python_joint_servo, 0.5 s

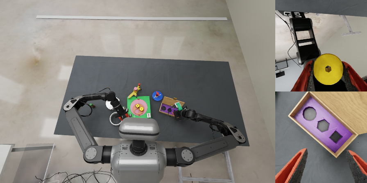R joints 26 103 -33 -31 -72 52, 317 -319 146, 31 13 -94, 40 -92 0, 58. L joints -31 140 -57 -40 66 -83, 221 100 231, -65 -49 -59, 38 -87 31, 41. Camera 78 5 1225, 37 1 -93, 3 -100 0
right.servo_j([0.459, 1.806, -0.584, -0.533, -1.258, 0.901])
right.gripper.move(0.058)
left.servo_j([-0.544, 2.441, -0.996, -0.701, 1.146, -1.456])
left.gripper.move(0.041)

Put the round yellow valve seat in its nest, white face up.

right.gripper.move(0.059)
left.servo_j([-0.371, 2.315, -1.191, -1.171, 1.072, -1.567])
left.gripper.move(0.034)
